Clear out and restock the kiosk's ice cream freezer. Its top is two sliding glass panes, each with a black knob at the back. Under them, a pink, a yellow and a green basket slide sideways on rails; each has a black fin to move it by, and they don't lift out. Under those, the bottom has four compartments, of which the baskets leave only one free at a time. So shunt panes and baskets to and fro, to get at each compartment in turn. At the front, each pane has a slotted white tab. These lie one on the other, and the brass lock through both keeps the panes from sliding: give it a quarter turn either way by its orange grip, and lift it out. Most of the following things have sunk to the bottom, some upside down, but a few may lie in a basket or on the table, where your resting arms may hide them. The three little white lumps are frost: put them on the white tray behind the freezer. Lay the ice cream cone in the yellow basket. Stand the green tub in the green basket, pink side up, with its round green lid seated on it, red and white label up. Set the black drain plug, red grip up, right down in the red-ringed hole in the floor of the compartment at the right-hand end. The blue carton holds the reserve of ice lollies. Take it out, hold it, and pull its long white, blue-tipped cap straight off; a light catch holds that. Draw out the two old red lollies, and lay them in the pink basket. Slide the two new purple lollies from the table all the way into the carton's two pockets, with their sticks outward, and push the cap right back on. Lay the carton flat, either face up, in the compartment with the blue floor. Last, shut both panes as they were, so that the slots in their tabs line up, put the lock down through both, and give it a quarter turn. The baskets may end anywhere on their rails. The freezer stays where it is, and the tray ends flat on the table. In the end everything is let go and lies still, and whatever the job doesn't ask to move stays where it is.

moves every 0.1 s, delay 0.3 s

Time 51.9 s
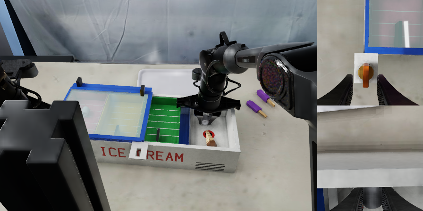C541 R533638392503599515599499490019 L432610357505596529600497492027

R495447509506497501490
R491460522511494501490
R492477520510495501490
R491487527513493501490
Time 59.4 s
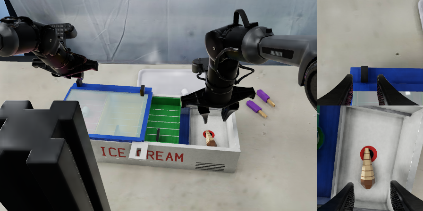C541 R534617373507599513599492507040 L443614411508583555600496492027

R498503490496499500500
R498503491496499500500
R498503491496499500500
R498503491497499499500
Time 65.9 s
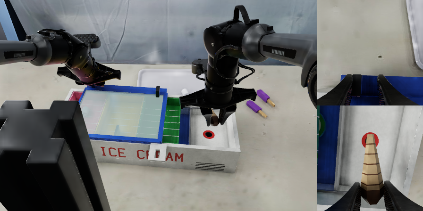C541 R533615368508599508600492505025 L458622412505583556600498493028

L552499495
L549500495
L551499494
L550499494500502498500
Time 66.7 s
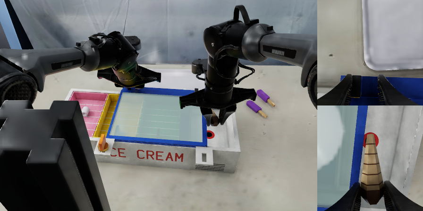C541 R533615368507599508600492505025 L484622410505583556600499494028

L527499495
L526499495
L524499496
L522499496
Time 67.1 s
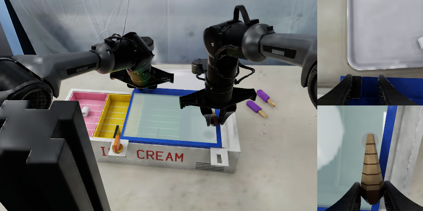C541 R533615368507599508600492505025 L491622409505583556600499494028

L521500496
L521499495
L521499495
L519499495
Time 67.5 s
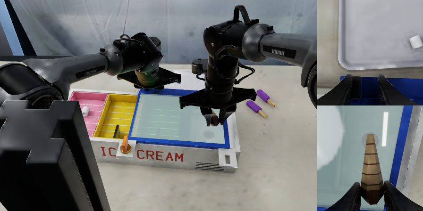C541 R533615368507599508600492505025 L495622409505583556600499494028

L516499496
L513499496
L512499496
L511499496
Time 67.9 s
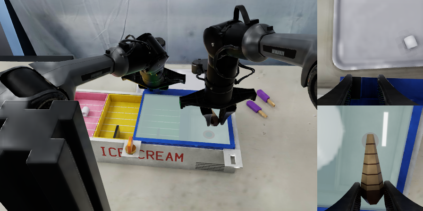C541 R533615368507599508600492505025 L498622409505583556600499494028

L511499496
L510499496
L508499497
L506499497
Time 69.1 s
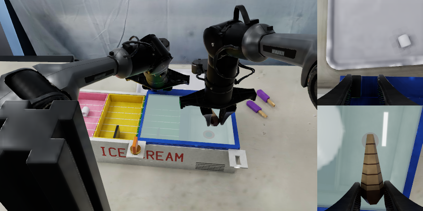C541 R533615368507599508600492505025 L501622408506583556600498492028

L493487495
L486475489499500499500
L481468486
R491495508503498501490 L467471489498500500513
R480490515505495502490 L454479493496499502513
R473487520507493502490 L445489495494498503507
R469487519507491502490 L439495498493497504500
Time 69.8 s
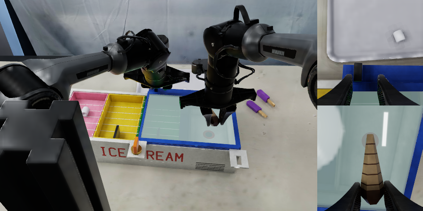C541 R533615369507599508600492505025 L500617403509583554599495491031

R467488518506490502490 L437497498493497504500
R468488518506489502490 L439497497494498503500
R467489517506489502490 L440498496494498503500
R465490515506489502490 L440499496494498503500
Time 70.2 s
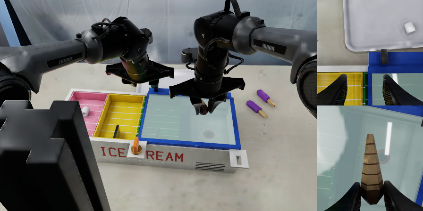C541 R526611375504599515599495510025 L489613400509587549599495490040

R464491514506489502490 L441500495494498503500
R462492512506488502490 L440502494493498503500
R460494511505488502490 L440503493493498503500
R459495510505488502490 L441504492493498503500
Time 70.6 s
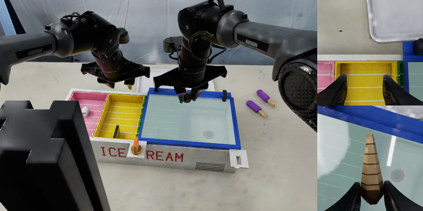C541 R516607382500597522598496520025 L474612398508590543599495490040

R459499507505487501490 L441506491493498503500
R458503503504487501490 L441508490493498503500
R458505502503487501490 L442509489492498503500
R458508499503487500490 L442509489492498503500
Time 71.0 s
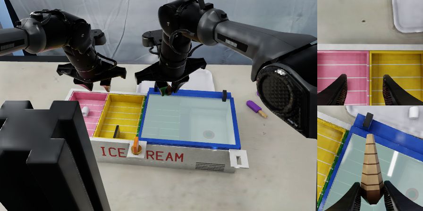C541 R505606386495596527595496531025 L460613396508593537599495490040

R459511497503486500490 L443510488492498503500
R460512495502487499490 L443511486491498503500
R461518493502487499490 L457508487493499502500
R464520492501488499490 L471504489495499502500
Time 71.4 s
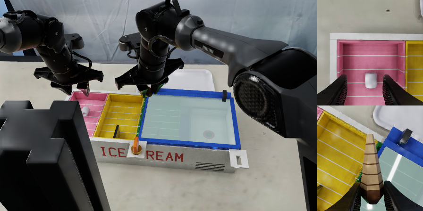C541 R493609387491596528590496543025 L446616394507595531599496491040

R468521492501489499490 L481501491496499502500
R477513495501492500490 L485501492497498502500
R485512499502495501490 L486501492497498502500
R489512501502497501490 L485501492497498502500
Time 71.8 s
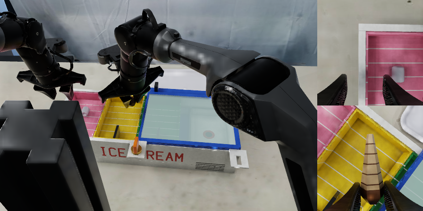C541 R482616385490596527584494554025 L437618393507596528600496491040

R490513501502497501490 L487501493497498502500
R492515499 L490501496
R494514498 L495500498
R494512498 L497500499
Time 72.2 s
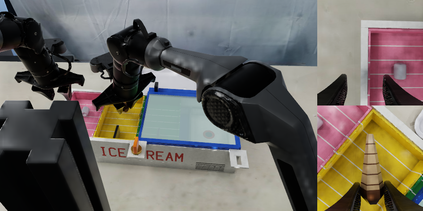C541 R478620385489596527582494557025 L436618392506596526600496492040

R494511498
R494511498
R494511497
R495509497
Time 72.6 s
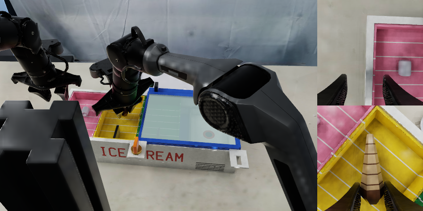C541 R477624385488596527582494558025 L434618391505597525600496493040

R496506497
R496503498
R496502498
R496502498
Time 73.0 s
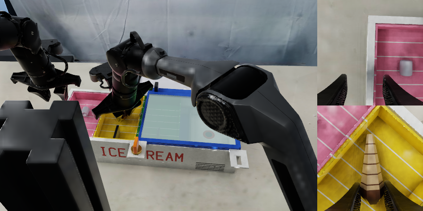C541 R477627385488596527581494558025 L434618391505597525600497493040

R496501498
R497501498
R499501498
hold
hold
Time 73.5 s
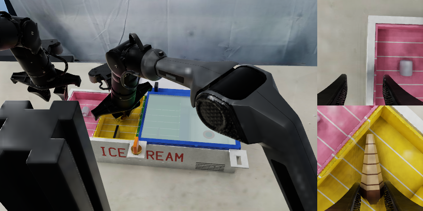C541 R476627385488596527581494559025 L434618391505597525600497493041

hold
R500498501
hold
hold
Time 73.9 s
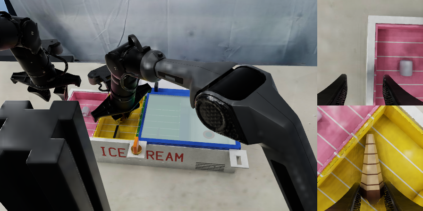C541 R476628385488596527581494559025 L434618391505597525600497493041

hold
hold
R500499500500500500516
R500499500500500500516
R500499500500500500513
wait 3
R502484497
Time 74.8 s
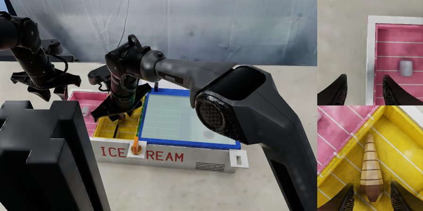C541 R476628385488596527581494559040 L434618391505597525600497493041

R504470495
R505463493
R514464489501502501535 L511502500498502500500
R523469484500503501535 L522503500497503500500
R526477483500504501520 L527504500496504500500
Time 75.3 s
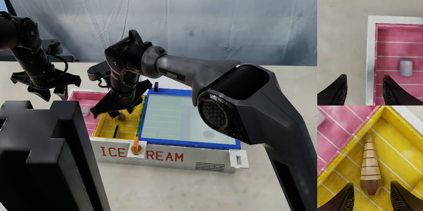C541 R476623384488595527581494559040 L434618391505597525600497493041

R530482483500506501500 L532506501495504500500
R534485482500507501500 L533508501494503501500
R532487484500507501500 L531508501495503501500
R533488483501507502500 L523515501496502500500
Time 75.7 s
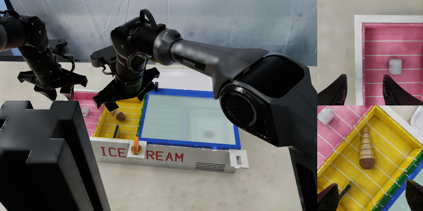C541 R482611379487595529582494557074 L439617390505597523599497489041

R534489481501507502500 L515522502497501500500
R532491481501506502500 L510525503
R533493480501506502500 L508524505
R534495478501506502500 L506523504
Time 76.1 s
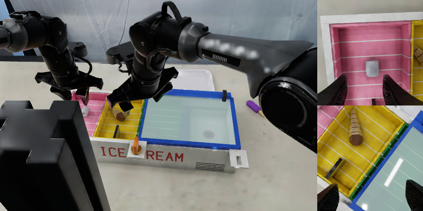C541 R492605372488595530585495552074 L447620390505598518599497485041

R533497480501506502500 L505520504
R533500479501507502500 L504516503
R534502477501507502500 L504514503
R532503478501506502500 L504512502
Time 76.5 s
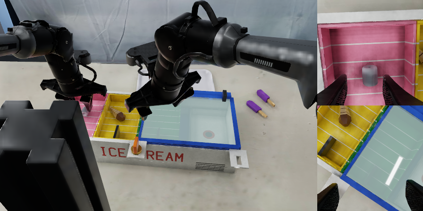C541 R502602363487594532588496547074 L448626391505598517599497486041

R532505477501506501500 L504510502
R533507476501506502500 L504509501
R531509478501506502500 L504507501
R531511477501506502500 L503507501
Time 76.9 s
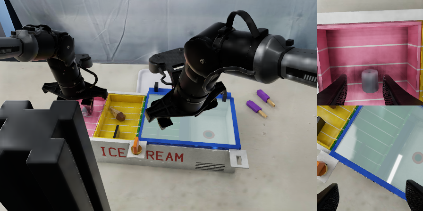C541 R512601355487593534591497542074 L449628391505598517599497486041

R531513476501506502500 L503507501
R529514477500506502500 L503507501
R529517477500506502500 L503505501500500500460
R529519476500506502500 L502503501500500500460
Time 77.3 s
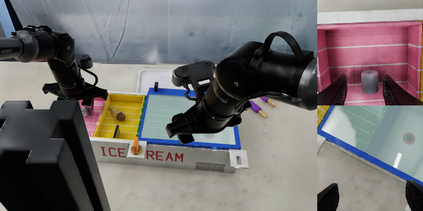C541 R522603346487592537593498537074 L449629391505598517599497486041

R527519477500505501500 L501501500500500500474
R518513486500504501500 L500486499500500500483
R509507495 L500471498500500500483
R503503500 L500463497500500500484
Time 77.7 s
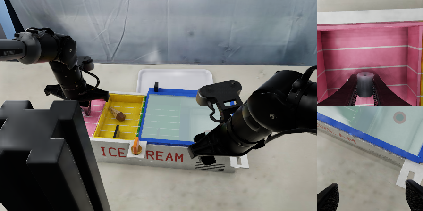C541 R530607338487592538594500533074 L449630391505598517599497486018

R502503501 L507460508504501499490
R502503500 L514462519507502498490
R502503500 L514470521508502498490
R501503500 L517479525508502499490
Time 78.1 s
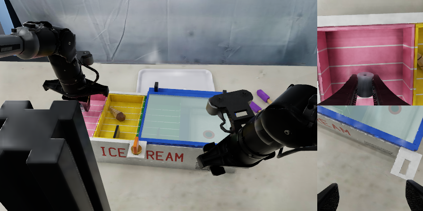C541 R534609335487591539595500531074 L449626391505599516599497486017

R501502500 L520489528509503499490
L520493528508503499490
L523493530510503498490
L526492534512503497490
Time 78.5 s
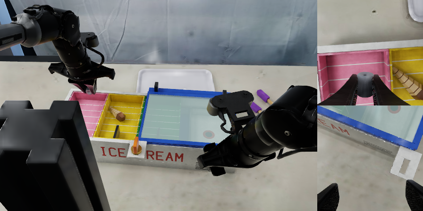C541 R534609335487591539595500530074 L455617399508596525599496483017

L525491532512503497490
L527493532512503497490
L530495532512504497490
L528496530511503498490
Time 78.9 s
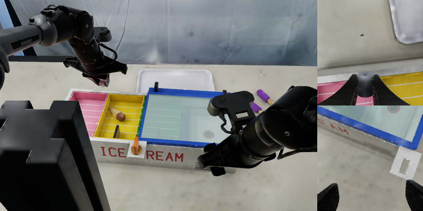C541 R534609335488591539595501530074 L463617408511593534598496479017

L530499528511504498490
L532501527511504497490
L530501525510504497490
L531504523510504497490
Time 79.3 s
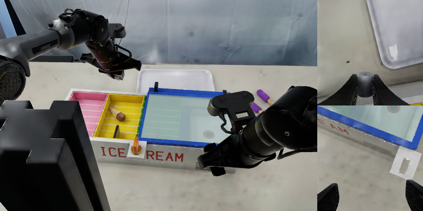C541 R534609335488591539595501530074 L471618416515590542597496476017

L533507522510504497490
L530506520509504497490
L525514518507503498490
L518519517506502498490
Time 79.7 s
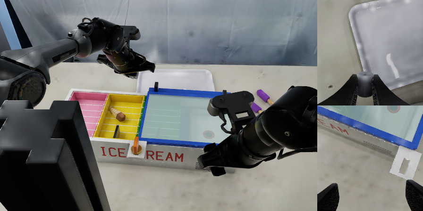C541 R534609335488591539595500530074 L482623424519585550595496470017

L514520516505502498490
L508511512504501499490
L506505511503501499490
L503513508
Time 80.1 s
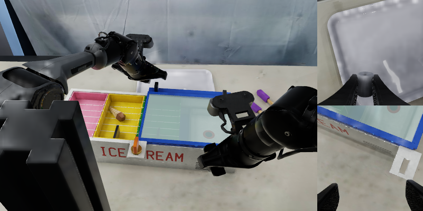C541 R534609335488591539595500530074 L490630428522582553594496467017

L501513507
L501511506
L502504507
L503499508503500499490
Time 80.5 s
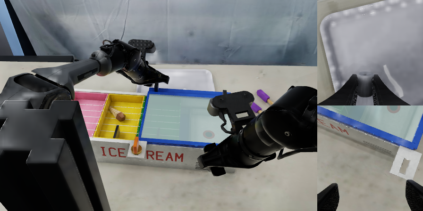C541 R534609335488591539595500530074 L492637431523581555594496466017

L503497508503500499490
L503497507503500499490
L503498507503500499490
L502496507503500499490
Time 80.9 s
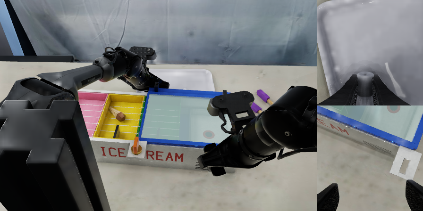C541 R534609335488591539595500530074 L492642432523581554594496466017

L502495505
L501496504
L501496503
L500495503
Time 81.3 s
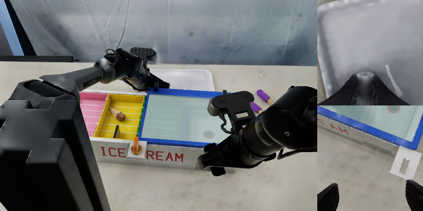C541 R534609335488591539595500530074 L493643433523580555594496466017

L500495503
L500496503
L501496502
L501496501
L500497501
L500497500
L500498500
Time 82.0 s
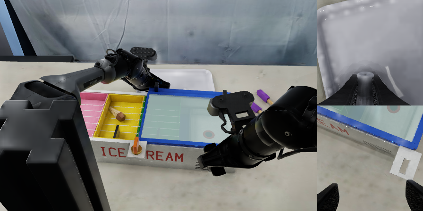C541 R534609335488591539595500530074 L493643433523580555594496466017

L500498500
L500498500
hold
hold
L500499500500500500516
L500499500500500500516
L500499500500500500513
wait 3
